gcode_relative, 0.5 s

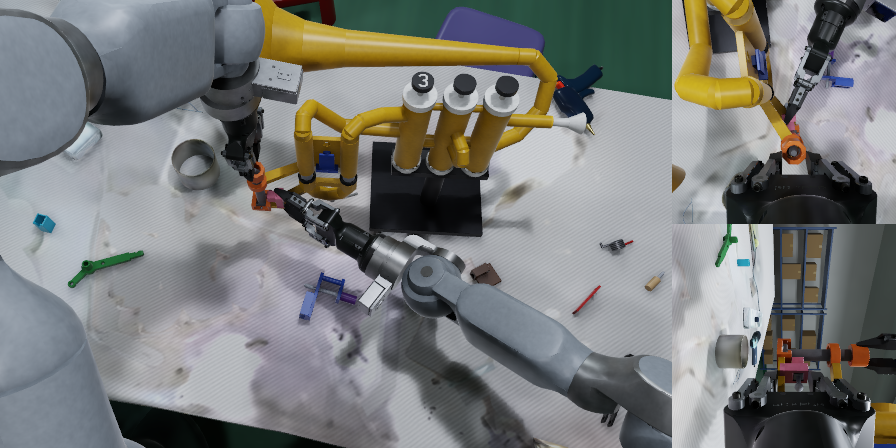R 515 244 171, 36 93 -1, 0 1 100, 35. L 509 279 266, 0 0 -100, -100 -4 0, 28. Camera 95 58 1046, 41 9 -91, 21 -98 0

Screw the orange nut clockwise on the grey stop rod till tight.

T1 G91 G1 X0.0 Y-0.1 Z-0.3 A0.0 B0.0 C0.0 S0.0
T2 G91 G1 X-0.1 Y-0.1 Z-2.2 A0.0 B-0.1 C17.0 S0.0
